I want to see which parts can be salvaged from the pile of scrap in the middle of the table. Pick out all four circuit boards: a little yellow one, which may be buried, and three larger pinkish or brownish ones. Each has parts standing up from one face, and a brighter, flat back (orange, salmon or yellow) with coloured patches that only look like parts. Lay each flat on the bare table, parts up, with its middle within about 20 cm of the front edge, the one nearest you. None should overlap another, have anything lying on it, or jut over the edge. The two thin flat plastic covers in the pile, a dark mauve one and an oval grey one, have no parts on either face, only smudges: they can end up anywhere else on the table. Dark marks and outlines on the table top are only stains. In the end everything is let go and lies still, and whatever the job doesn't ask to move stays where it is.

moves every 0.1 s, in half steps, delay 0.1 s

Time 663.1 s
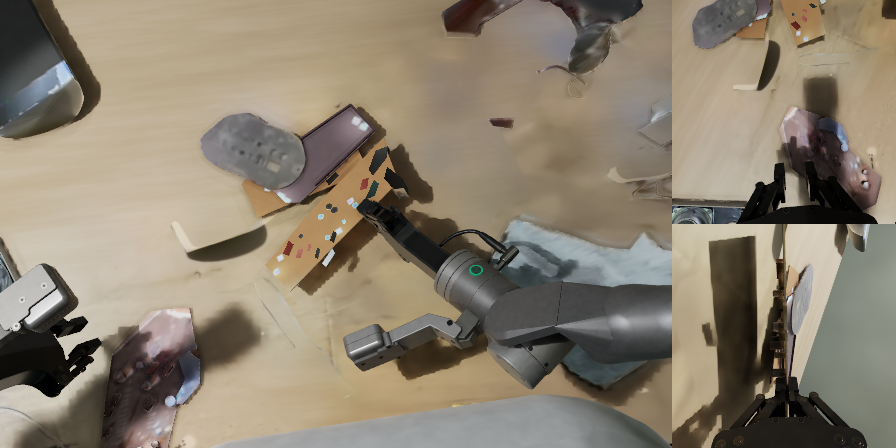C574 R507714316439544566461411524002e604627278 L438696278546582533559500419020e399626178

R498496502
R498496502
R498496502
R500496502
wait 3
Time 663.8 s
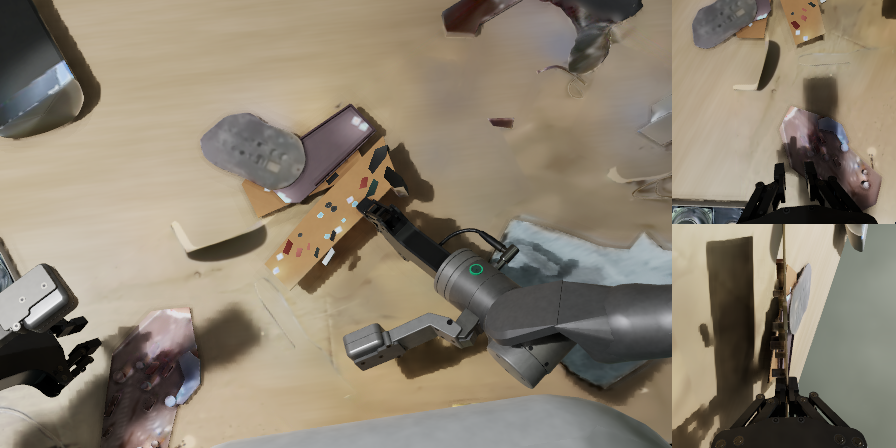C574 R507713316439544566461411523002e604627277 L438696278546582533559500419020e399626178

hold
R495486491487506508498
R489472480473510516498
R483462477469510520498
R485462478469510520498
R487466480469510520498
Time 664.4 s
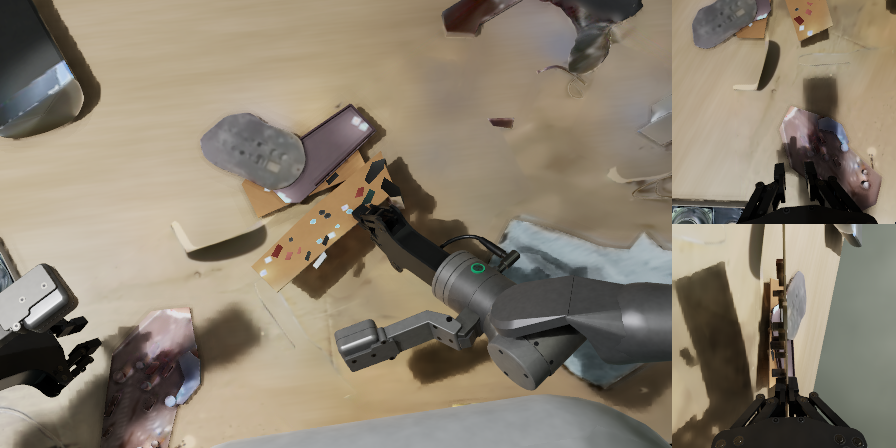C574 R505709312438549562473413542002e608625276 L438696278546582533559500419020e399626178

R487472480469510520498
R487478478467512519498
R485486476467510519498
R486490474469510520498
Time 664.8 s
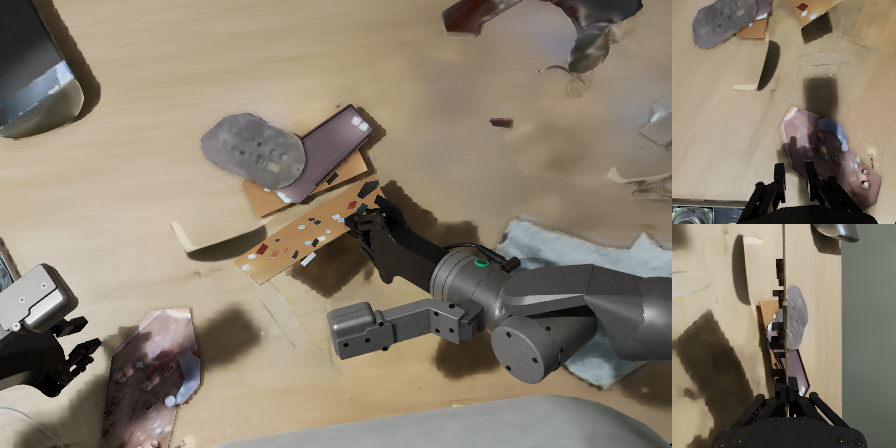C574 R502704307436554554488423563002e612623273 L438696278546582533559500419020e399626178

R487490476469512520498
R488490474467510519498
R488490474467510519498
R487490476469510520498
